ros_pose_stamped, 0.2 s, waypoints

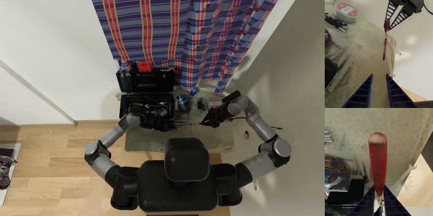R 351 -209 145, 0 40 -92, -100 0 0, 17. L 335 -29 138, -1 -92 -40, -83 -21 52, 27. Camera -28 55 1185, 43 -1 -90, -3 -100 -1
right_pose: {position: {x: 0.3507, y: -0.2095, z: 0.1446}, orientation: {x: -0.691, y: 0.693, z: 0.144, w: 0.143}}
right_gripper: {position: 0.0174}
left_pose: {position: {x: 0.3355, y: -0.0287, z: 0.1376}, orientation: {x: 0.738, y: -0.396, z: 0.251, w: 0.486}}
left_gripper: {position: 0.0268}

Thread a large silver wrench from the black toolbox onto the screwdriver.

right_pose: {position: {x: 0.3509, y: -0.2095, z: 0.1446}, orientation: {x: -0.691, y: 0.694, z: 0.144, w: 0.143}}
right_gripper: {position: 0.0000}
left_pose: {position: {x: 0.3570, y: -0.0112, z: 0.1472}, orientation: {x: 0.747, y: -0.426, z: 0.244, w: 0.449}}
left_gripper: {position: 0.0274}
